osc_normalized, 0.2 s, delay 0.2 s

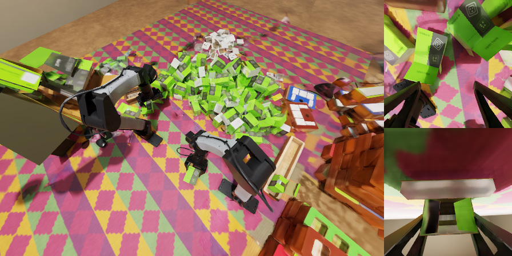R -29 -57 29, -62 -12 -78, 17 -99 2, 68. L 173 385 115, 7 13 -99, 90 -44 1, 97. Camera -87 -83 711, 37 24 -90, 54 -84 0

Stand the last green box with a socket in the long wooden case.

[0.154, -0.032, 0.215, -0.012, -0.089, -0.109, -0.34, 0.040, -0.347, 0.050, -0.016, -0.014, -0.537, -0.99]
